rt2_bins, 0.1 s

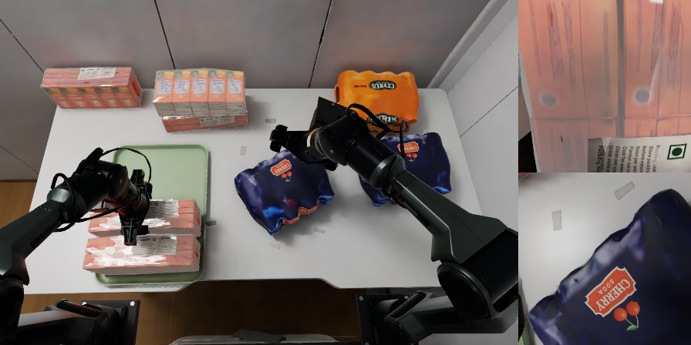R 347 -107 199, 38 21 -90, -20 -93 -30, 100. L 224 240 106, -1 -3 -100, 100 2 -1, 69. Camera 2 -2 862, 40 -3 -92, -1 -100 2

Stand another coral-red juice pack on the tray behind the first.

0 128 128 128 128 128 128 0 128 128 126 128 128 128 183
